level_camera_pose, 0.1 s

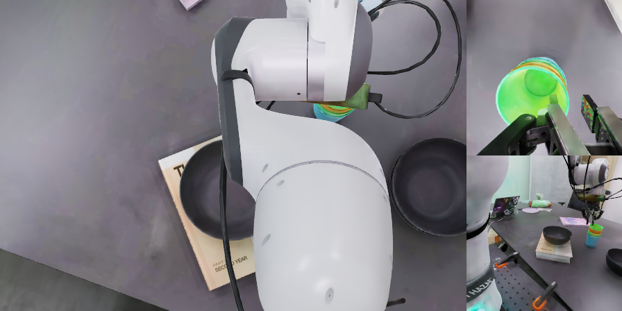R 139 915 332, 12 99 -4, -97 13 18, 31. Camera 1061, 0 98 22, 100 0 0
R535729333512599496403513518031

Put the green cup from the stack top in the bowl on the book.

R535729333514599497403514519031
